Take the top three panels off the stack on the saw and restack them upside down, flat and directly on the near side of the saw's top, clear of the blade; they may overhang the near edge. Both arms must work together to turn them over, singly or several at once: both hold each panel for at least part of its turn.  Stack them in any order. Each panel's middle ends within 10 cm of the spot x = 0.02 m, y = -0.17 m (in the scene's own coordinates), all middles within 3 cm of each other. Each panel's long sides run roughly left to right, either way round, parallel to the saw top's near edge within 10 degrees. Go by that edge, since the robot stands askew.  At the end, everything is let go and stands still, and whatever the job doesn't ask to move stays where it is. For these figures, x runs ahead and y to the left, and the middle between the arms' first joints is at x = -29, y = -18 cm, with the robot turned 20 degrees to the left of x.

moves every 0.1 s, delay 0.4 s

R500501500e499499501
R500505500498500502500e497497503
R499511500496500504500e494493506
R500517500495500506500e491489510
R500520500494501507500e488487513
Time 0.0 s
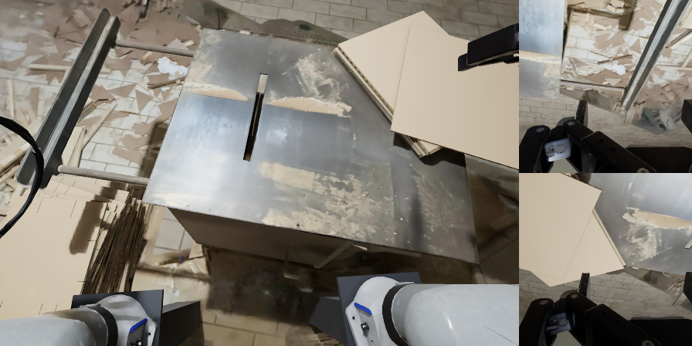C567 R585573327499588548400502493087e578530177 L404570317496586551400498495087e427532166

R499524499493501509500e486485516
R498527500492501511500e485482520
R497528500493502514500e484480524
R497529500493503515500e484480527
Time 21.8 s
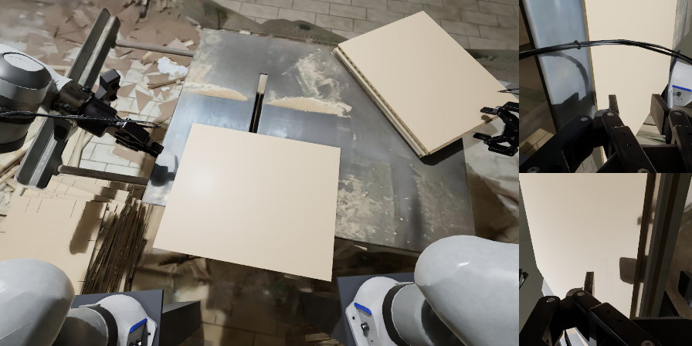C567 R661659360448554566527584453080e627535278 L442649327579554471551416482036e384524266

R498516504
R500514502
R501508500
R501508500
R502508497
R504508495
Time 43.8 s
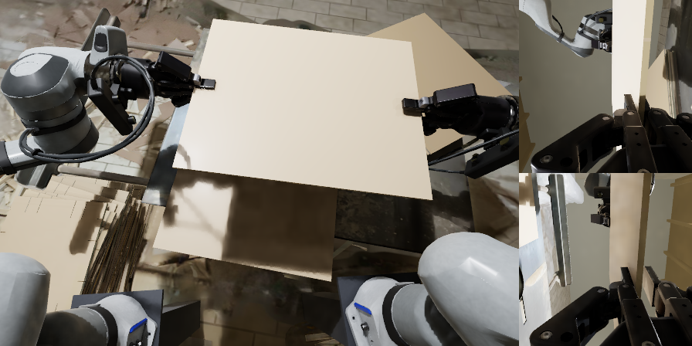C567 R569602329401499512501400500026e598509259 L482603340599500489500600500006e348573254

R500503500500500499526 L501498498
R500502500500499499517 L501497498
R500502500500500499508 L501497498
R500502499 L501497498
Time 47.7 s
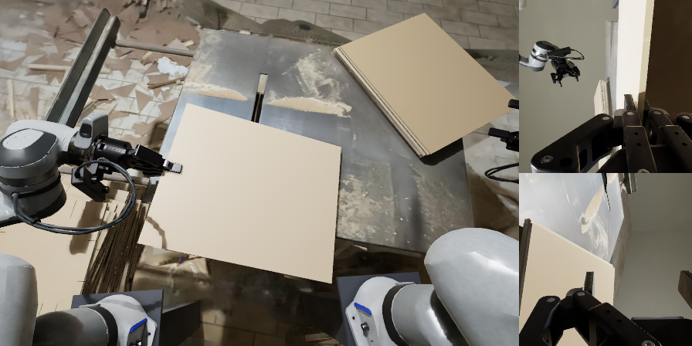C567 R639623339420532550479406527080e619518259 L458645313597515483485599502006e345568237

R521518512497506496500 L499511500501500506514
R523520513497508495500 L499512500502500511508
R519518512497507496500 L499511499502501512508
R517521512497506497500 L500510498502501512510
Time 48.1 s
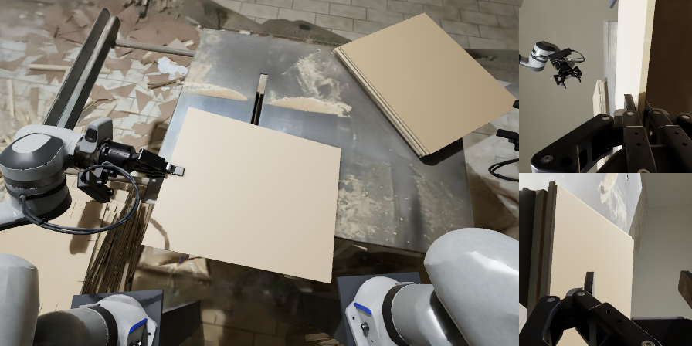C567 R648630343427539556476409533080e622520261 L459649313598514483486599502006e345569239

R519525515497507496500 L499514500502500514512
R516523514497506497500 L499513499502500513512
R510524515497505497500 L498511498502500513516
R511526516498505497500 L496513500502500514510
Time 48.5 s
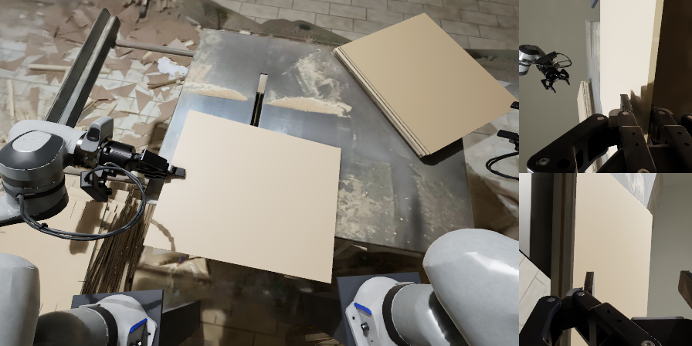C567 R657638349437547562474412540080e624524264 L458652314594530484471595505016e347563241

R508525514498504497500 L497511500502500513508
R502527515499503498500 L495509501502501509500
R500527516499503498500 L491510502502500507500e504493502
R498523514 L491509501501500505500
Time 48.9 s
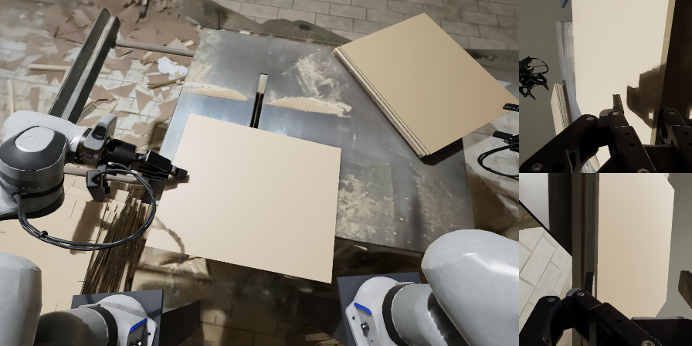C567 R662647354444552564474415546080e627527267 L458656314588544485456590507036e350555243

R498517510 L489505501500500503500
R500509506 L486503502
R499507503 L478503503
R499505502 L475502503
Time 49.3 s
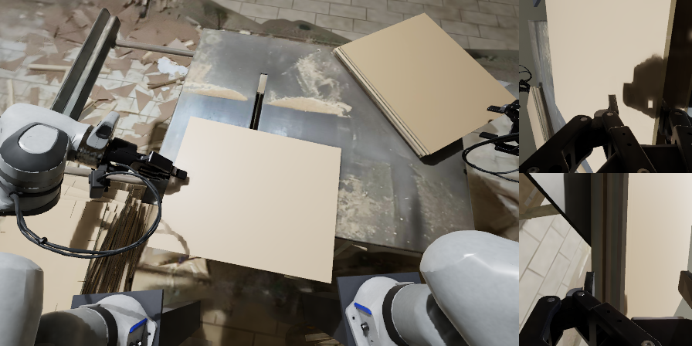C567 R661658360447554565473416548080e630532272 L455659314584553485448585509036e352550244

L476495503
L479490503
L482489502
L490496500
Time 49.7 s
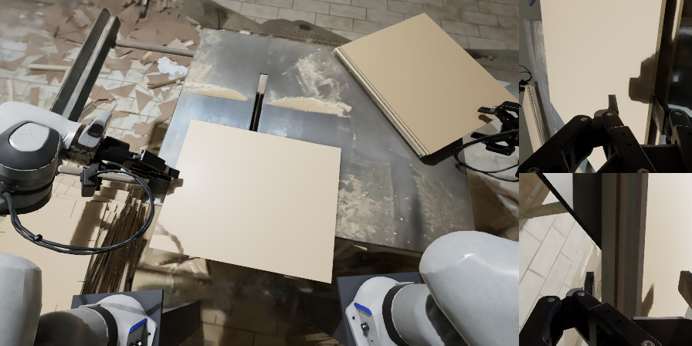C567 R661660361447554565473416548080e631534273 L449659315584553486448585508036e352549242

L495496500
L496494500
L494492500
L493495499
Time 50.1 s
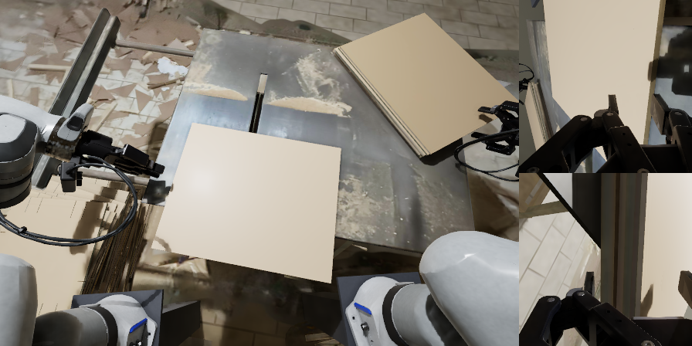C567 R661660362447554566473416548080e631534273 L442654316584553485448585509036e353546237

L496497500
L497497500
L496496500
L495496499
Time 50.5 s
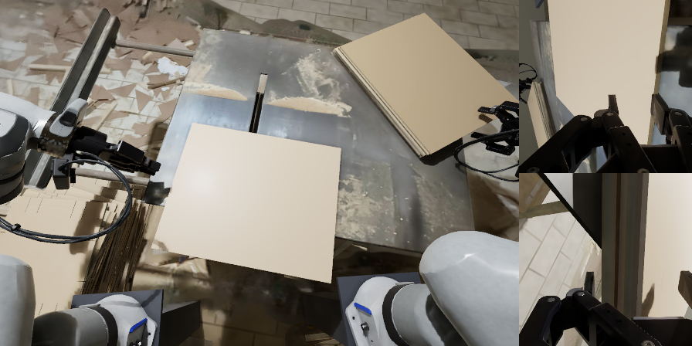C567 R661660362447554566473416548080e631534273 L442650317584553485448585509036e354545235

L496500499
L497503499
L497504500
L497504500
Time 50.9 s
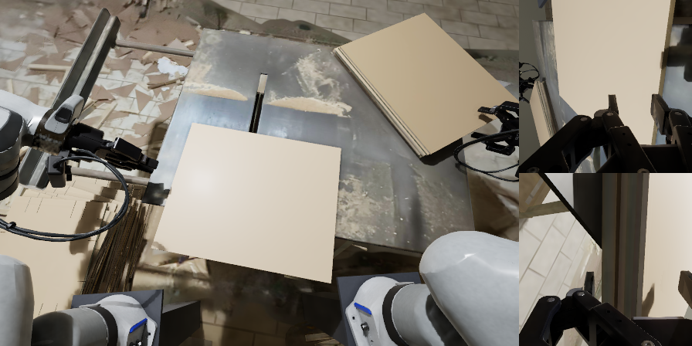C567 R661660362448554566473416548080e631534273 L441647317584553485448585509036e354544234

L497504500
L497504500
L497504500
L498503500
L499502500
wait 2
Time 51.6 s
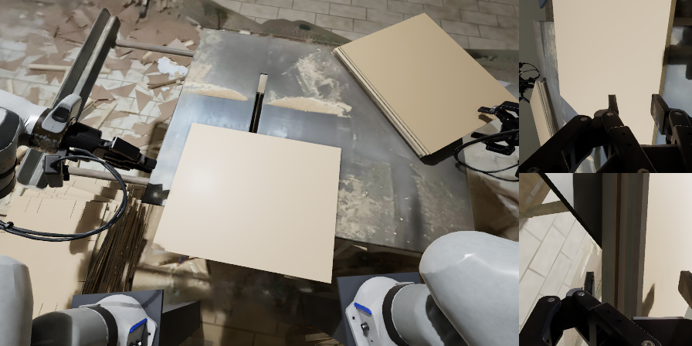C567 R661660362448554566473416548080e631534273 L440648317583553485447585509036e354543233

hold
hold
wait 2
R499506502
R499513504
